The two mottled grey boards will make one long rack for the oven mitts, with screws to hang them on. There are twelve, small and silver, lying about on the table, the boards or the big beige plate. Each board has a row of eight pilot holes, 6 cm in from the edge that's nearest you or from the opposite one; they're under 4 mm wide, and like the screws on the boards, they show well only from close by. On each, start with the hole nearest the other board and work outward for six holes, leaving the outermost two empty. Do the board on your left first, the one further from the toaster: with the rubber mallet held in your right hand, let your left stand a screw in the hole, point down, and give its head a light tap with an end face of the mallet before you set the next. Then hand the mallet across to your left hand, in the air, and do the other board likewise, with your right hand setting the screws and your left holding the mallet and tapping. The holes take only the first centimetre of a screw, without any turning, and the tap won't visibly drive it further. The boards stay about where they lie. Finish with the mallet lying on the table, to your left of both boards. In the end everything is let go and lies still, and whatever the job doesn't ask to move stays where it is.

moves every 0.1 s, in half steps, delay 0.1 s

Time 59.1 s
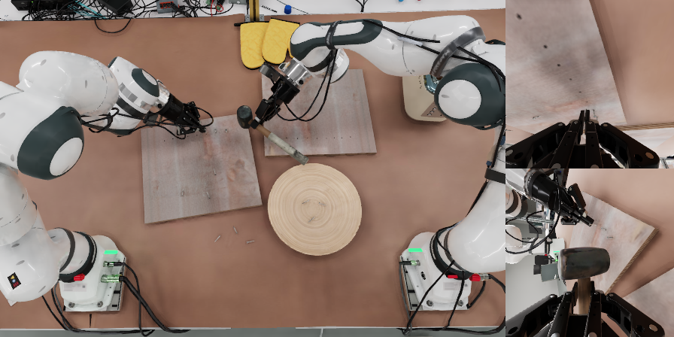C569 R493727373436551443533586539025e604626340 L449747381559580486523500597006e401606311

L496520502
L496520502
L496520504
L496520504
L496518504
L498516504
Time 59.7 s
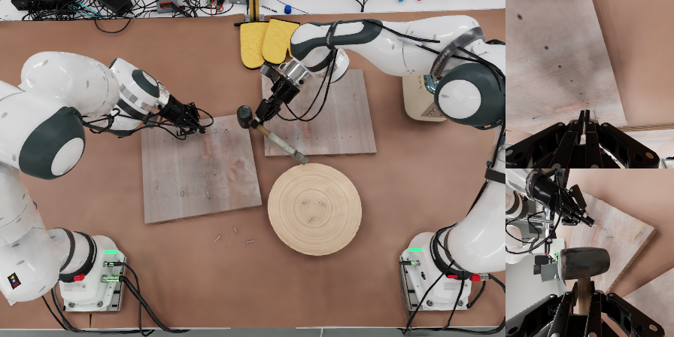C569 R493727373436551443533586539025e604626340 L448748380559580486523500597006e402606311

L500510504
L502504506
L504498508
L504498508
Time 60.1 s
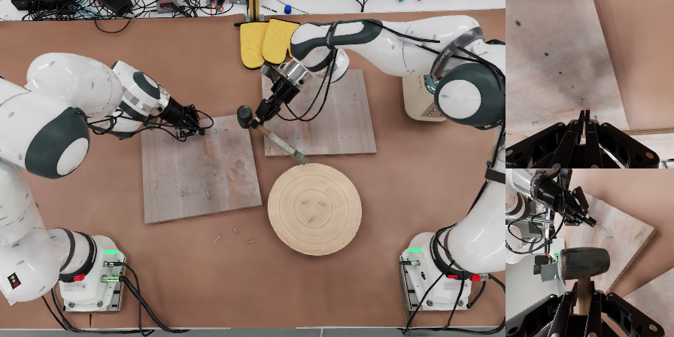C569 R493727373436551443533586539025e604626340 L448750380559580486523500597006e403607312

L504498506
hold
L502502500
hold
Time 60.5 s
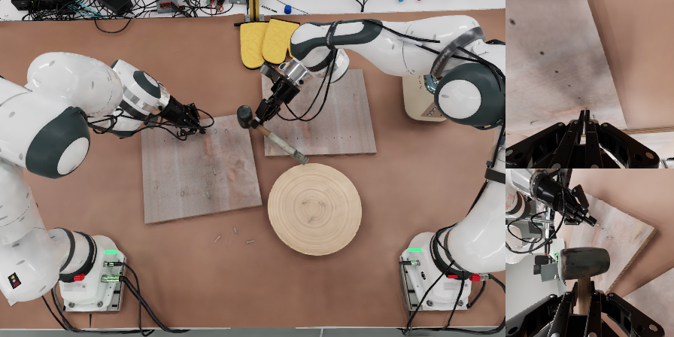C569 R493727373436551443533586539025e604626340 L448749381559580487523499597006e403607312

hold
L500502500
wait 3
L500500498
hold
L500502498
hold
hold
L500502498
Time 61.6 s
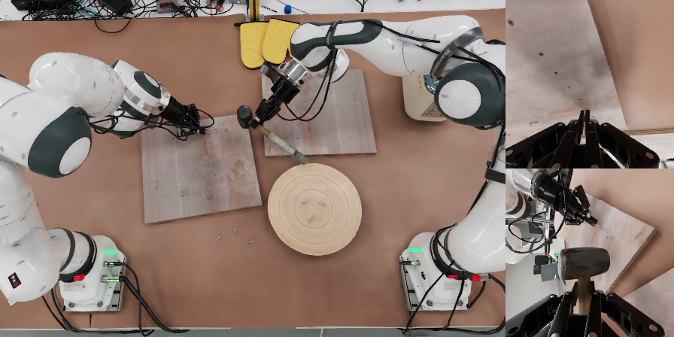C569 R493727373436551443533586539025e604626340 L448750381559580487523499597006e403608312

L500504498
L500504498
L500506498
L500508498
L500510498
L500512498
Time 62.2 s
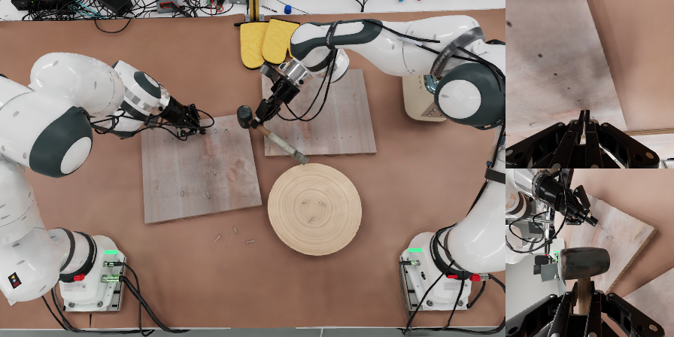C569 R493727373436551443533586539025e604626340 L448751381559580487523499597006e403608313

L502512498
L502510498
L502508498
L500504498
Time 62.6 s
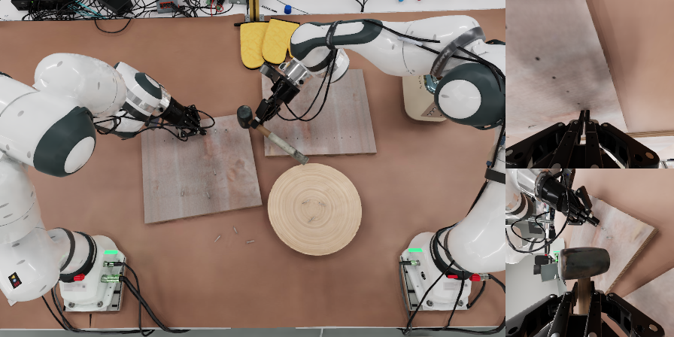C569 R493727373436551443533586539025e604625340 L448752381559580487523499597006e404609313

L500504498
L500504498
L500504498
L500504498
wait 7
L500500500
L500496500
L500494500498500500514
L500490500498500500512
L500474500498500500512
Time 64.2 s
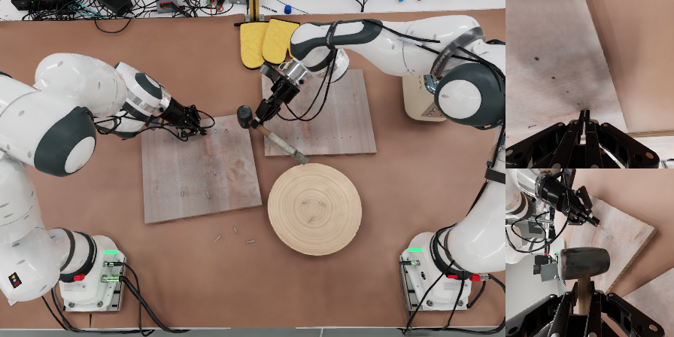C569 R493727373436551443534586539025e604625340 L449752381559579486523500597017e404609313

L498458502
L498440504
L496422502
L496412500
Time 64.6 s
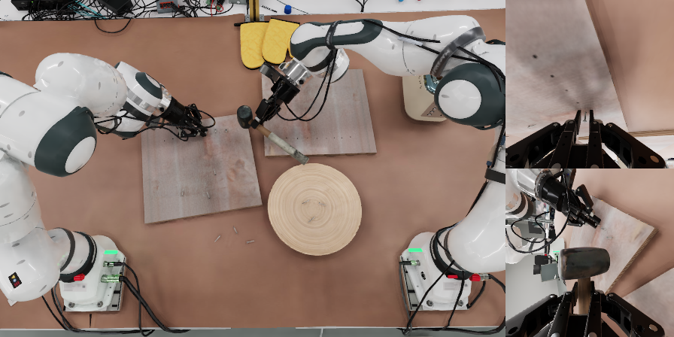C569 R493727373436551443534586539025e604625340 L449751382559579486524499597018e403608313

L494406496
L496412476496504506500
L496420454492508510500
L501424410486516522500
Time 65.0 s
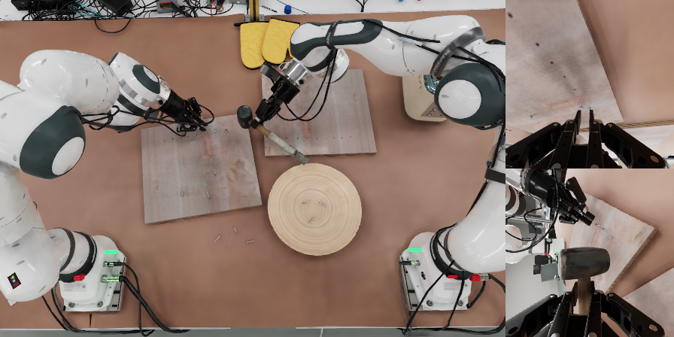C569 R493727373436551443534586539025e604625340 L450744382557581484526500597018e401605309

L505424378482522530500
R478502498500502500490 L501420344480530544500
R456502496500506500490 L498416326482536552500
R414504495498512500490 L482418324487538560506
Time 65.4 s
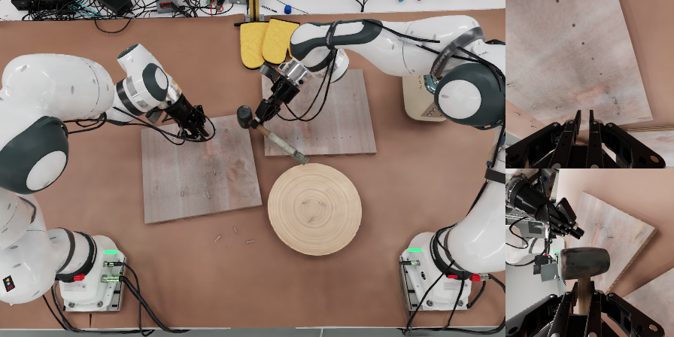C569 R492727373436551443534586539025e603626339 L452738364535588468540517590018e398600302

R378504497498518502490 L470424328493540566506
R344506497498522504490 L453436346505540570508
R326508498496526506490 L443446363515542570500
R332516502494526506490 L441460391529542568505
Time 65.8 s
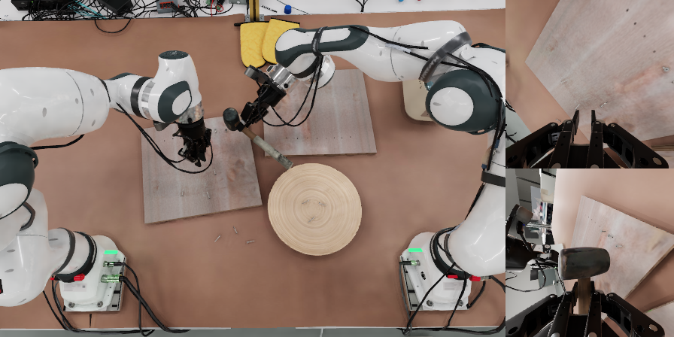C569 R476727370434554448539584538025e596628338 L449731339492592462551537578026e394595293

R344522509492526508490 L443468413539544564500
R380526515492522508490 L453478440551544556505
R410530521492518510490 L460484460558546549500
R444522525492514510490 L476492478564546539500
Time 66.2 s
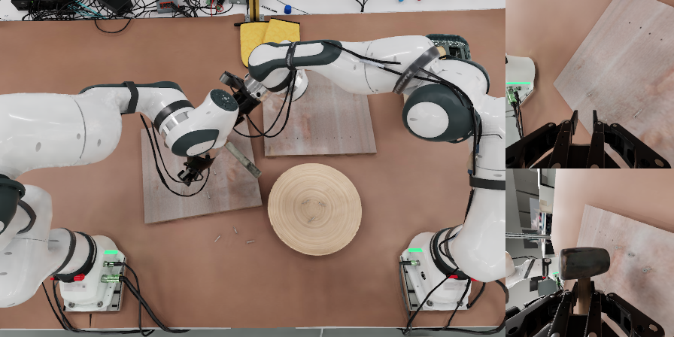C569 R458729367431554452542584534025e588634337 L443730327454588487557541572031e395594286

R464514528494512510490 L488500490566546531500
R476506528494512508490 L504510502568546521500
R478502522496510508490 L518518508568546513500
R480500518496510508490 L532522510566546505505e534514468
